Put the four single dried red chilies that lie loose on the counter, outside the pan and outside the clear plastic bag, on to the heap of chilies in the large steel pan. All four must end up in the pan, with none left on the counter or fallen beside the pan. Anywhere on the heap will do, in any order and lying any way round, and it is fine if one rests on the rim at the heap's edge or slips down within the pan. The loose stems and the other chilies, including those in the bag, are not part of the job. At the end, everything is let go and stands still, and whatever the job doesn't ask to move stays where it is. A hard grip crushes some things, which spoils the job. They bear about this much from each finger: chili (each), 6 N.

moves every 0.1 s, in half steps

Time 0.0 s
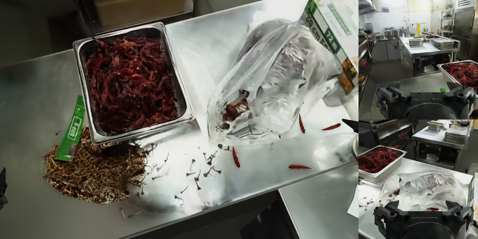C565 R593673337447555564575497566103e635638201 L398673308498529596600501502102e428679153

R495516494497494492460
R493532489495490484460
R486550483492484479460e520442518
R484562479489480473460e525432528
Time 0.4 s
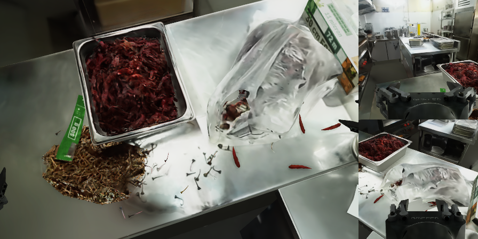C565 R592681335449564557569491572054e638632203 L398673308498529596600501502102e428679153

R486570475485478471460
R482564476487476473472
R482564478488474475488
R480564476486474477500
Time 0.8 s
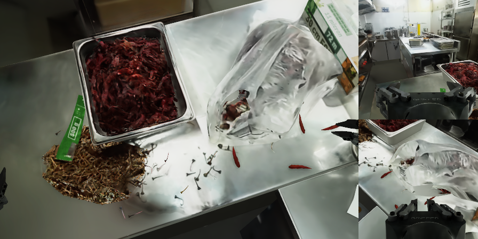C565 R590695330455579542553486584021e642624212 L398673308498529596600501502102e428679153

R482566476484474477500
R482566476484472477500e520506564
R482566478484472479500e518516567
R482562482486472483500
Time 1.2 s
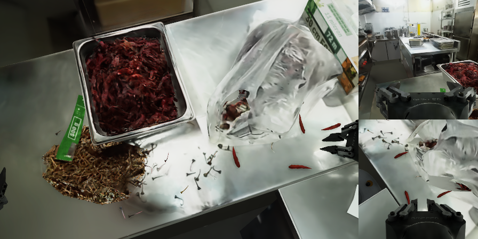C565 R587708325462589524533489594021e646623225 L398673308498529596600501502102e428679153

R489536489491484491500
R491534489491486493500
R493540487489482489500e507514548
R491542485489482489500e505518550
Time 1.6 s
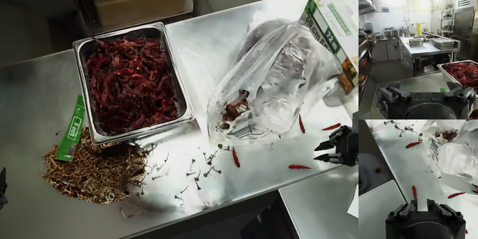C565 R585716322467593513520494598021e648623235 L398673308498529596600501502102e428679153

R492520497496490496500
R496516496496492496500
R498520496493492495500
R495522494494490497500
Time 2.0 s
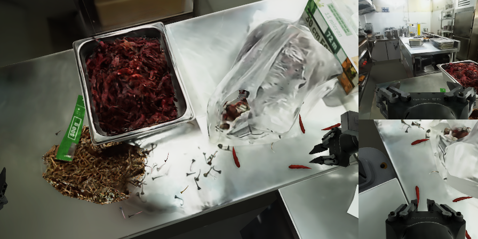C565 R584720321469595507513497599021e648624241 L398673308498529596600501502102e428679153

R499518494496492496500e500510518
R499514494496494496500e499510514
R496508500
R498510500498496498500
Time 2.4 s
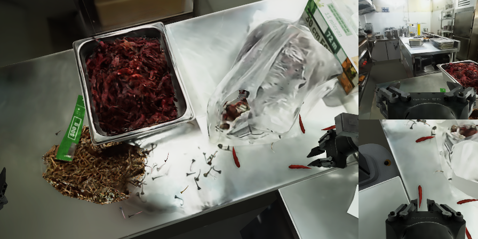C565 R583723320470595503509500600021e648625244 L398673308498529596600501502102e428679153

R500510498498496496500
R498510498498494496500
R498508496
R500506498
